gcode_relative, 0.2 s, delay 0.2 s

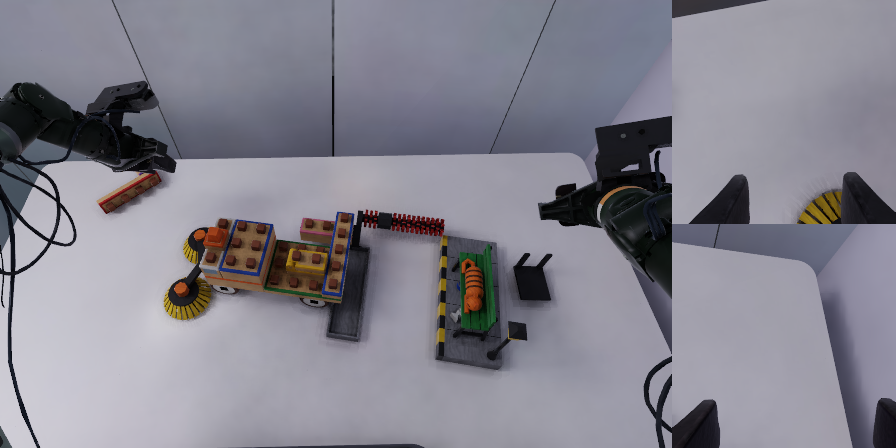R 356 -405 239, 67 -36 -65, -12 -91 39, 66. L 512 273 133, 32 -42 -85, -26 -90 35, 41. Camera 2 -33 704, 55 -1 -83, -2 -100 0

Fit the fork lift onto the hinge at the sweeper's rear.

T1 G91 G1 X-10.0 Y0.2 Z-26.0 A3.3 B0.6 C0.3 S66.0
T2 G91 G1 X4.4 Y12.7 Z-8.2 A2.3 B-1.7 C-4.0 S41.3
